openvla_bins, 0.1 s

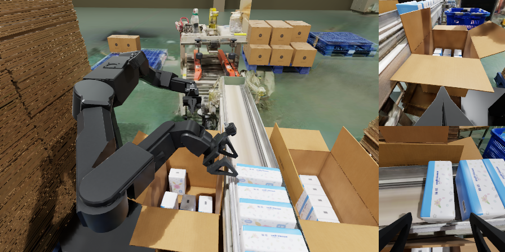R 137 117 658, 81 56 17, -18 51 -84, 82. L 17 -71 1118, 2 76 -65, -100 1 -2, 0. Camera 933, 0 -83 -56

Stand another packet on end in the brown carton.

128 127 130 128 129 128 209 128 128 128 128 128 128 0
